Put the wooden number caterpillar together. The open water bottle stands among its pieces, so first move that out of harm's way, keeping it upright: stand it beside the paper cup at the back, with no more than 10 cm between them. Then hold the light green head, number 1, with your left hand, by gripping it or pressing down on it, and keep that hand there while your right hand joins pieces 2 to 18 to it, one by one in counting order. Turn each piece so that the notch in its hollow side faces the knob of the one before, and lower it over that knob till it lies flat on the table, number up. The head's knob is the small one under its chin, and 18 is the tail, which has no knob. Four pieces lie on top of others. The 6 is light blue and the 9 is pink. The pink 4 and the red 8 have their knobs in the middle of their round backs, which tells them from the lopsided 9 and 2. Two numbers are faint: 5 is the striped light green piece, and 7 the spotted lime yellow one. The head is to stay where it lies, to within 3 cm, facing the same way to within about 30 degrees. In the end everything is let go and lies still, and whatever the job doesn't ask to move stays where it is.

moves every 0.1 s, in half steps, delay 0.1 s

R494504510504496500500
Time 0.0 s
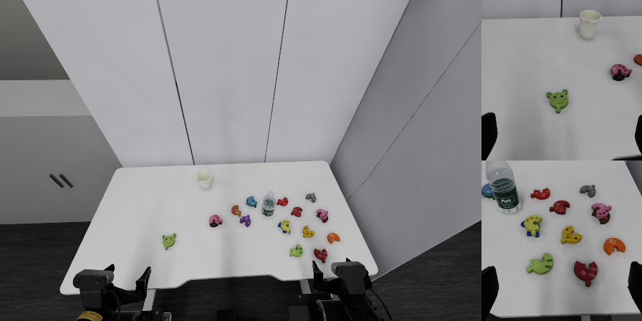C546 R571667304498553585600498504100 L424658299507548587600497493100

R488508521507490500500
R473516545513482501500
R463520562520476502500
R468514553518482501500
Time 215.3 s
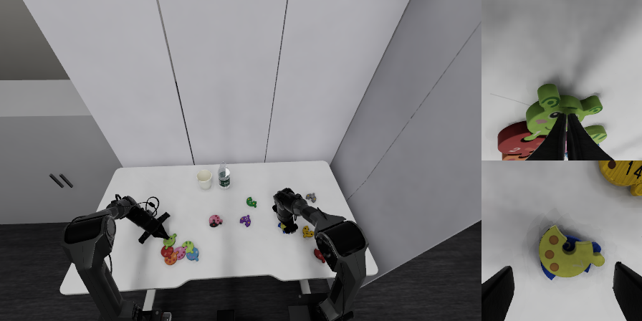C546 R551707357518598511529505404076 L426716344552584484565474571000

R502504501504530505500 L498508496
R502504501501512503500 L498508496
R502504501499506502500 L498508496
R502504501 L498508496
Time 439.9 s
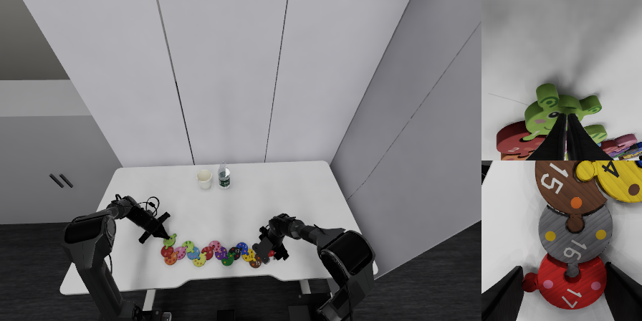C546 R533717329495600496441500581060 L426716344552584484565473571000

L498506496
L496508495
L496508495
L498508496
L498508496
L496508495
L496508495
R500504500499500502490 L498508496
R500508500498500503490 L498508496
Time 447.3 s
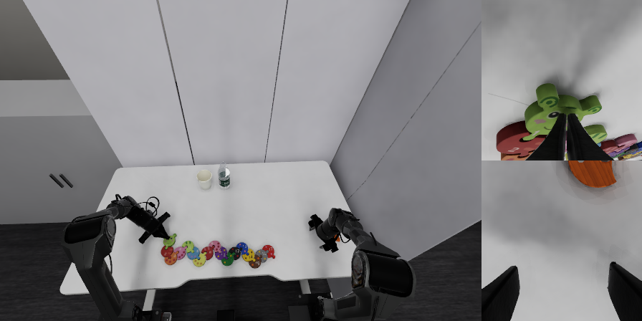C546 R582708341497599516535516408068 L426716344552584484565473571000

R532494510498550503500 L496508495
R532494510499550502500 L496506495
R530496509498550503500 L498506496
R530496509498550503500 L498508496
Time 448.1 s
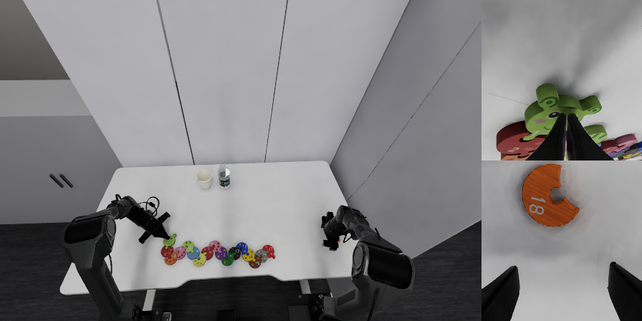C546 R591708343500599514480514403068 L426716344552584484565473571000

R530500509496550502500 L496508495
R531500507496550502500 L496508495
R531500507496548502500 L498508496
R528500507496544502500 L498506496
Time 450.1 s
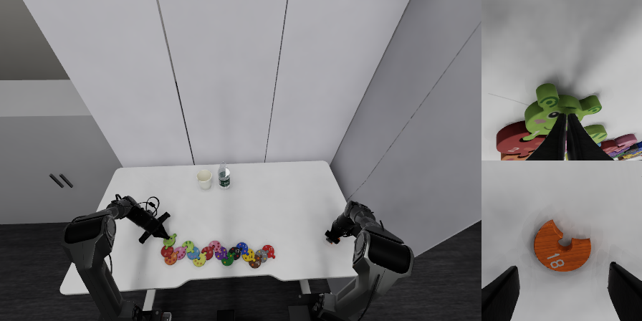C546 R602710345504599509426509433068 L426716344552584484565473571000

L498508496
R503506499499504502495 L498508496
R505514499496506502495 L496508495
R510532499492510505500 L496508495
R510542499489512507500 L496508495
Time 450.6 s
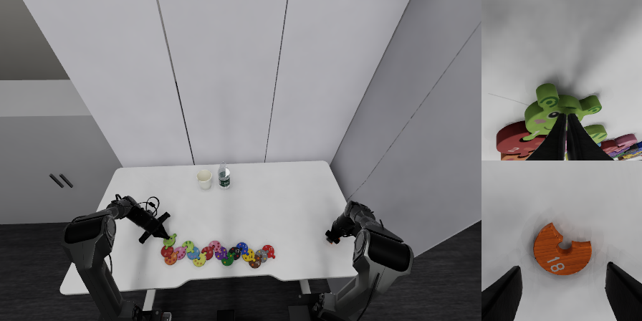C546 R603712345503600508425507434063 L426716344552584484565473571000

R507534500491510507500 L498508496
R504524500495506504500 L498506496
R502518501496502502500 L496508495
R501514503 L496508495
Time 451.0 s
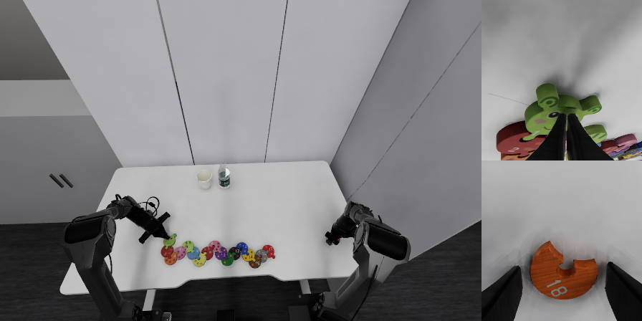C546 R604717344500600502423501437063 L426716344552584484565473571000

R500510504 L498508496
R500506504 L498508496
R500502504 L496506495
R500502504 L496506495
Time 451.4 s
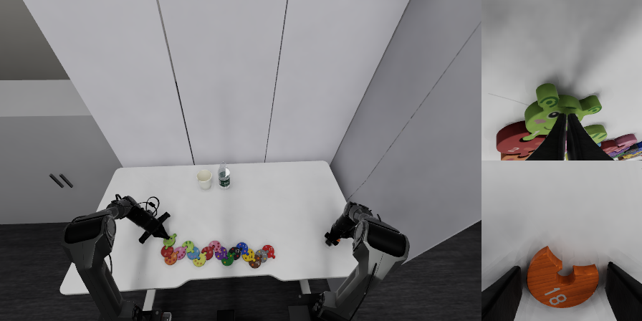C546 R604719344500600500423500437063 L426716344552584484565473571000

R500502504 L498508496
R500502504502502501492 L498508496
R501502503500502500492 L496508495
R499500502500502500485 L496508495
R499500502500502500485 L496508495
R499502502500500500485 L496508495
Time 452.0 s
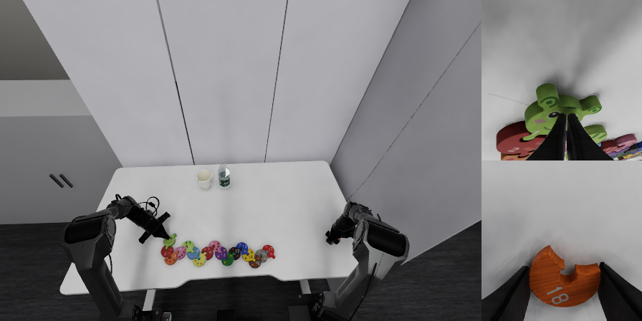C546 R604719344500600501422500438050 L426716344552584484565473571000

R500502500500500500485 L498506496
R500500500500500500492 L496508495
R500500500500500500492 L496508495
R500492500503500499492 L498508496
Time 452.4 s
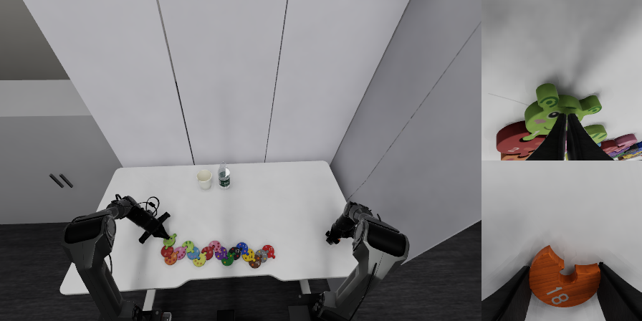C546 R604719344500600501422500438049 L426716344552584484565473571000

R500484500505500499490 L496508495
R500472500509500496490 L496508495
R500458500512500496490 L498506496
R498466499509500496490 L498508496
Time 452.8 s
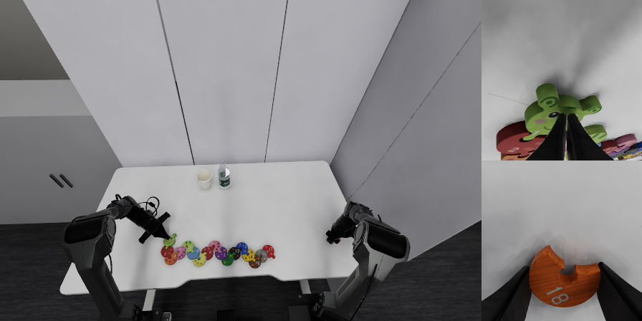C546 R604717344501600503422502438049 L426716344552584484565473571000

R498480496 L496508495
R496490495 L496508495
R497494493 L498506496
R496494495 L496508495
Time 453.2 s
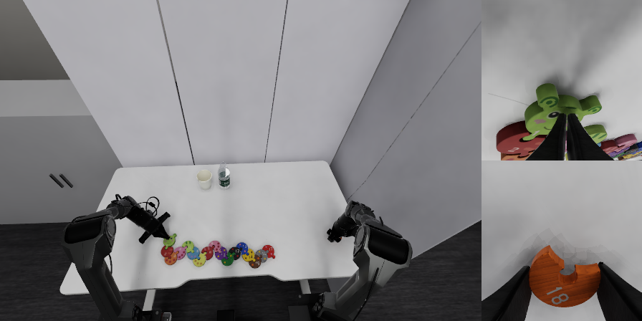C546 R604714345502600506422505438049 L426716344552584484565473571000

R496492495 L496508495
R498494496 L498508496
R499496497 L498508496
L496508495
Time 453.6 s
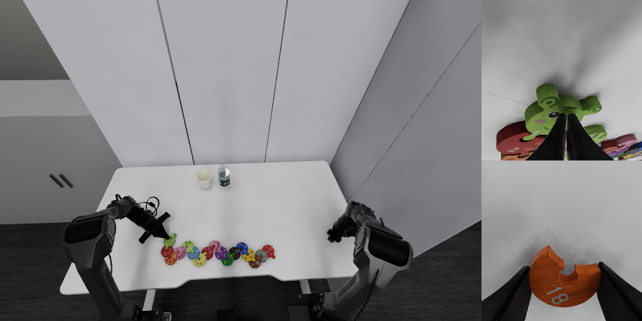C546 R604713345502600506422506438049 L426716344552584484565473571000

L496508495
L498508496
R492498498500494500490 L498508496
R484494495500488500490 L496506495
R470488491501476498490 L496506495
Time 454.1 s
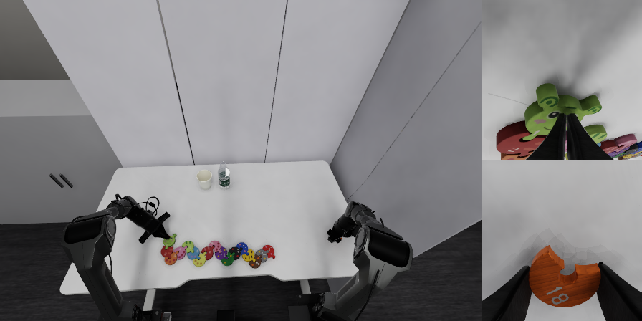C546 R604713344502600506422506437049 L426716344552584484565473571000

R460482490502468497490 L498508496
R448482485499458497490 L498508496
R445482483499454497490 L496508495
R441488481497450498490 L496508495
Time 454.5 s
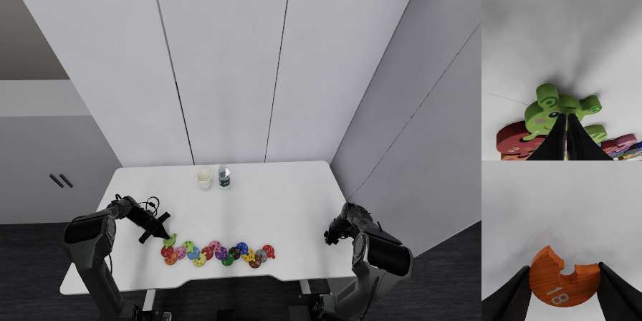C546 R598710343503600509433508426049 L426716344552584484565473571000

R441492478497448498490 L496506495
R442498480494448499490 L498508496
R442500480494448499490 L498508496
R444500481492450498490 L496508495
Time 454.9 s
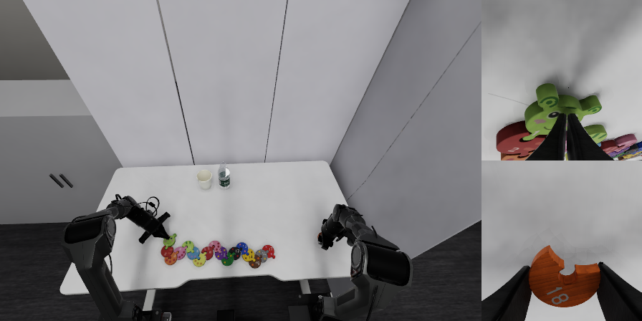C546 R589709341502600509453508412049 L426716344552584484565473571000

R445500479492450498490 L496508495
R447500480494448499490 L498508496
R448502478495448497490 L498506496
R450502479495448497490 L496506495
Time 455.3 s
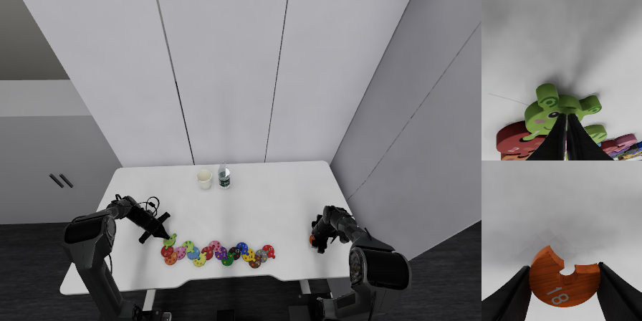C546 R580709338500600506478506403049 L426716344552584484565473571000

R450502479495448497490 L496508495
R451500480493448496490 L498508496
R454500479493448496490 L498508496
R454500479495448497490 L496508495
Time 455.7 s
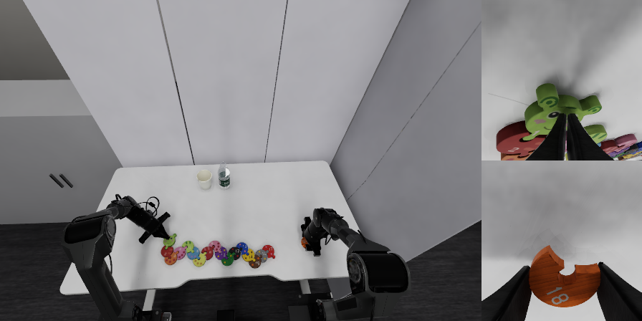C546 R569709336499600505508505400049 L426716344552584484565473571000

R456500481495448497490 L496508495
R456500481495448497490 L498508496
R456500481496448495490 L496508495
R456502481496448495490 L496508495
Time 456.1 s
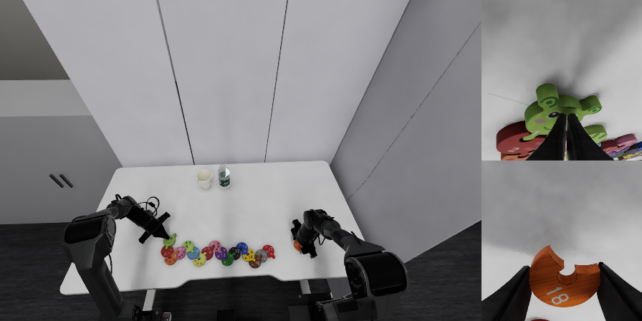C546 R562709334499600503531503405049 L426716344552584484565473571000

R456502481496448495490 L498508496
R456502481496446495490 L498506496
R457502482496446495490 L496508495
R457502482494448494490 L496508495
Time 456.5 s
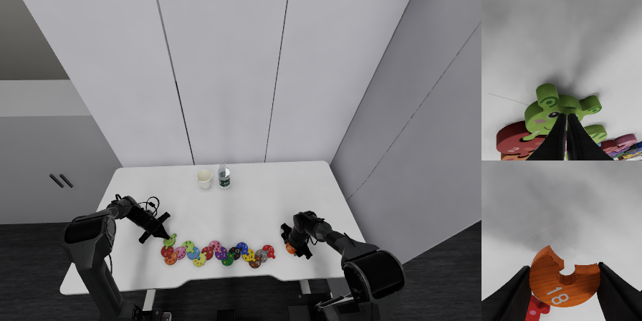C546 R554709331499600502555502417049 L426716344552584484565473571000

R456504483494448494490 L498508496
R457504486494448494490 L498508496
R458504491496452495490 L496508495
R470502496498464496490 L496506495
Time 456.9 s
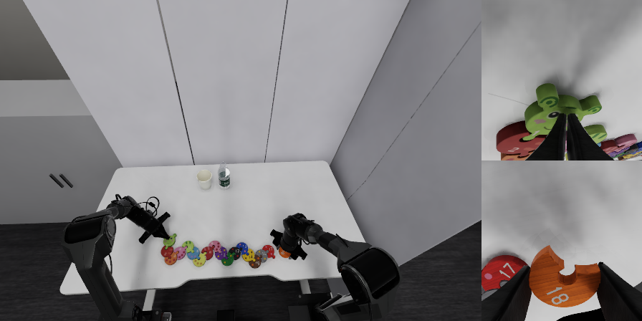C546 R545709327500600499578499437049 L426716344552584484565473571000

R474502496498470496490 L498506496
R478502498498474496490 L498508496
R479502499498476496490 L496508495
R487502502498456496490 L496508495
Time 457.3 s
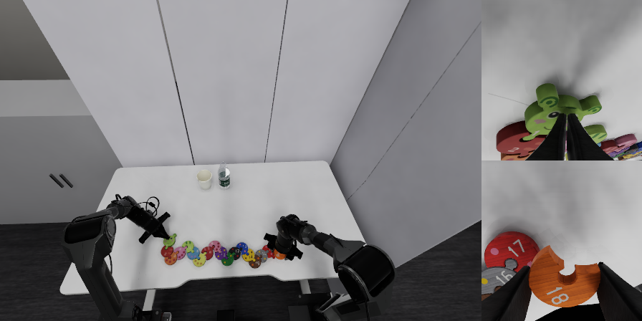C546 R541710326501600498586499450049 L426716344552584484565473571000

R495502504498434496490 L498506496
R500502504497400498490 L498508496
R500500504497376498490 L496508495
R500500504498362499490 L496508495
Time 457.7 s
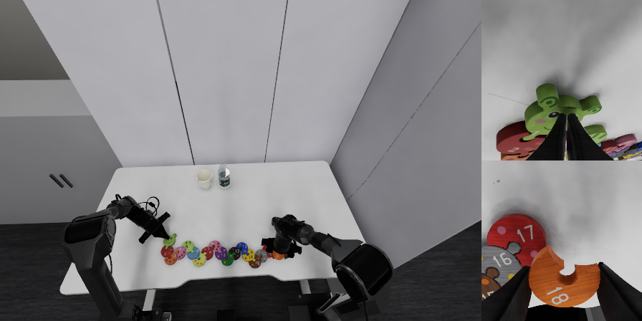C546 R540710325501600498597498476049 L426716344552584484565473571000

R500500504498356499490 L498508496
R499500506498354499490 L498508496
R499500506498354499490 L496508495
R499500506498372499490 L496508495
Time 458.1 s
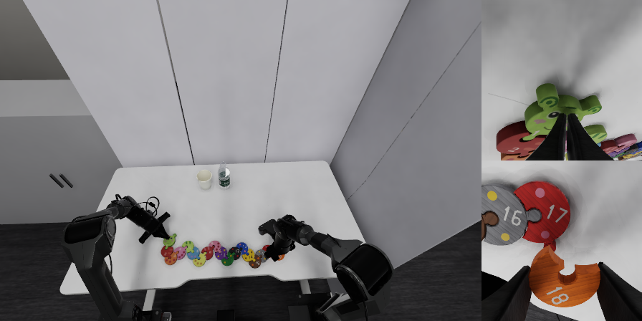C546 R540710324503600497581500558049 L426716344552584484565473571000

R499500506500392500490 L498508496
R496506507502432501490 L498508496
R496512507502464501490 L496506495
R495514504503486499490 L496506495
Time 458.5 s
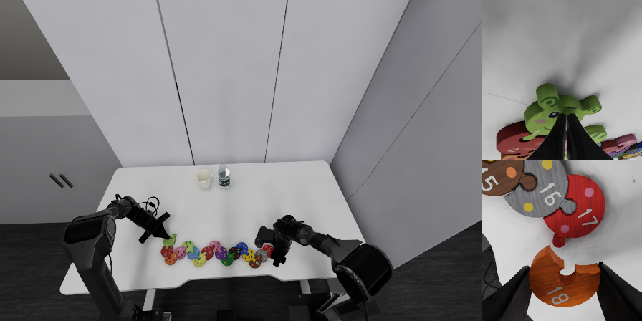C546 R540710324503600496542502591049 L426716344552584484565473571000

R496516502501492498490 L498508496
R497516501 L498508496
R497516501 L496508495
R499512502 L496508495
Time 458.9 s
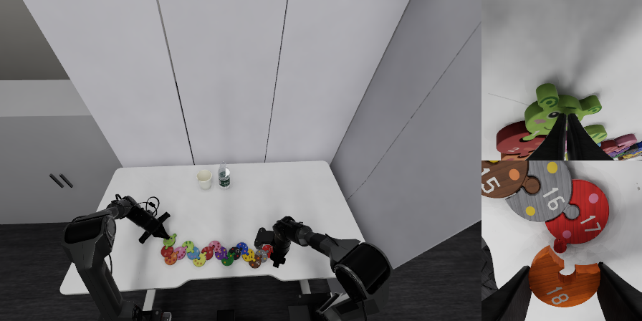C546 R539711324503600497538501592049 L426716344552584484565473571000

R499508502 L496508495
R499506502 L498506496
R499506502 L498508496
R501506503 L496508495
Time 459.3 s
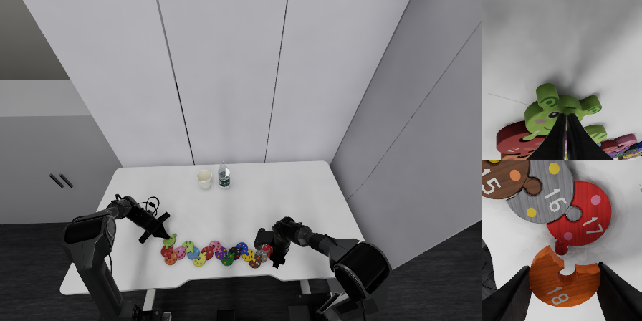C546 R539712324503600497538501593049 L426716344552584484565473571000

R501506503 L496508495
R499504502 L498506496
L496508495
L496508495
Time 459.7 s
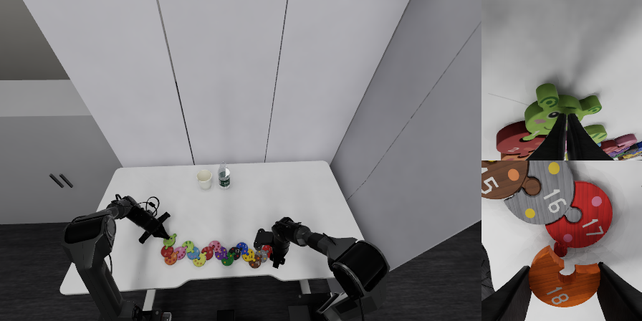C546 R539713324504600497537501593049 L426716344552584484565473571000

L496508495
L498508496
R498500499 L498508496
R497502498 L496506495
R495504497 L496508495
R493506496 L498508496
R496508495 L496508495
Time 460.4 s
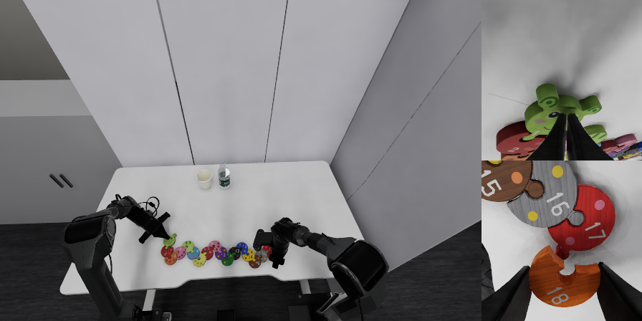C546 R538713324504600498536501593049 L426716344552584484565473571000

R498510496 L496508495
R499508497 L498508496
R501506498 L498508496
L496506495
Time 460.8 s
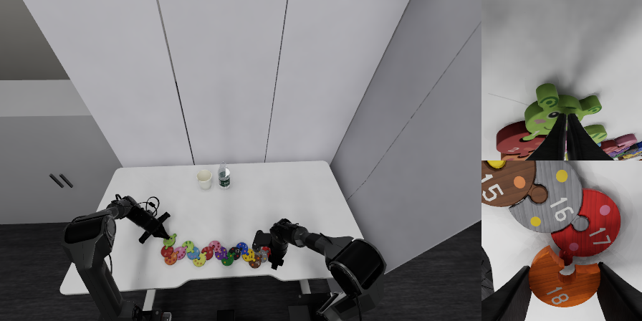C546 R538714323504600498536501593049 L426716344552584484565473571000

L496506495
L496508495
L498508496
L498508496
L496508495
L496508495
R500502500 L498508496
R500504500 L496508495
R498508499 L496506495
R498510499 L498508496
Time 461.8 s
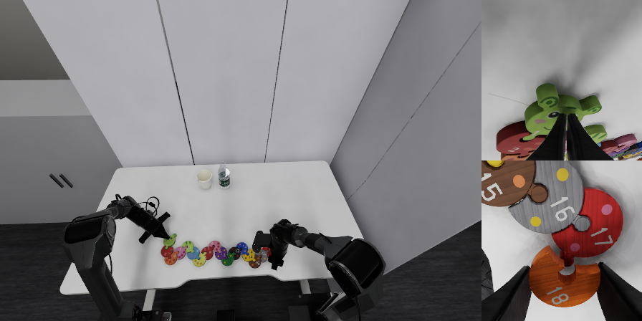C546 R538715323504600497536501593049 L426716344552584484565473571000

R498508499 L498508496
R498506499 L496508495
R500504500 L496508495
R500504500 L498508496
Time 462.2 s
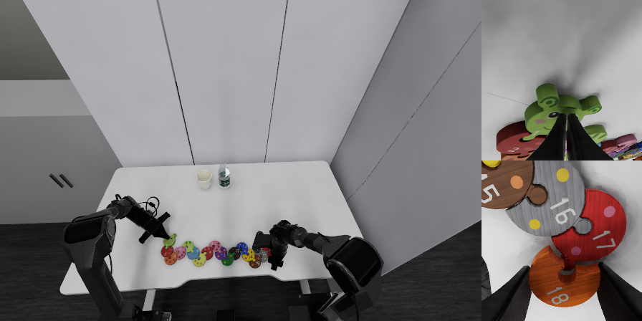C546 R538716323504600497536501593049 L426716344552584484565473571000

R500504500 L498508496
R500506500 L496508495
R501508498 L496506495
R500508500 L496508495
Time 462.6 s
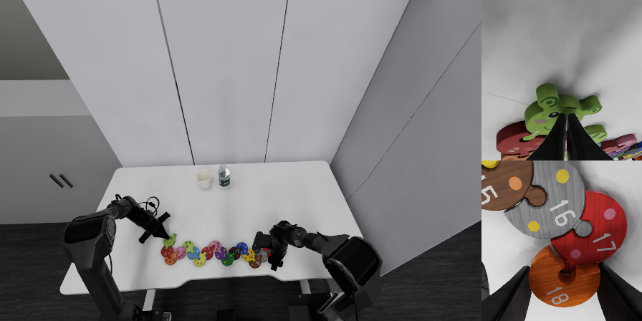C546 R538717323504600498536501593049 L426716344552584484565473571000

R500506500 L498508496
L496508495
L496508495
L498508496
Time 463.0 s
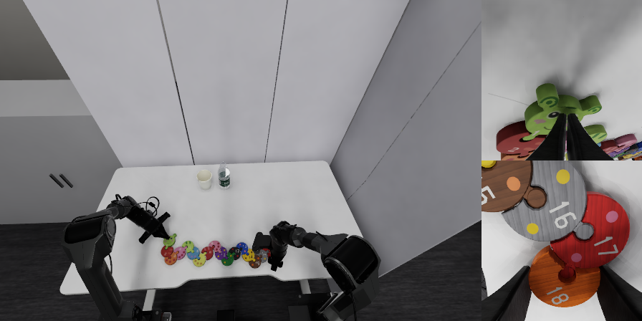C546 R538718323504600497536501593049 L426716344552584484565473571000

L496508495
L496508495
L498508496
L498508496
R498504499501502503490 L496508495
R500508500 L496506495
R500508500504500505490 L496506495
R498504499504500505490 L496508495
R498502499502500504514 L496508495
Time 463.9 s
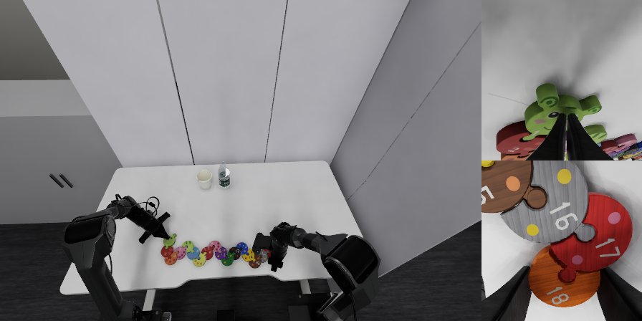C546 R538719323503600499536500593049 L426716344552584484565473571000

R498502499501502503507 L498508496
L496508495
L496508495
L496508495
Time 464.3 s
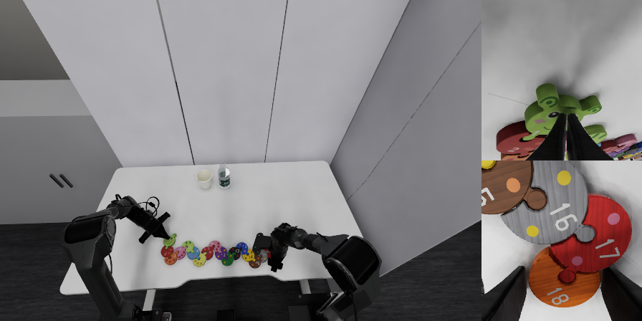C546 R538719323502600500536500593057 L426716344552584484565473571000

L498508496
L496506495
R500494500503500502500 L496508495
R500486500506500506500 L498508496
R500470500511500509500 L498508496
R498456503516500512500 L496506495
R501444498521500515500 L496496495501500503500
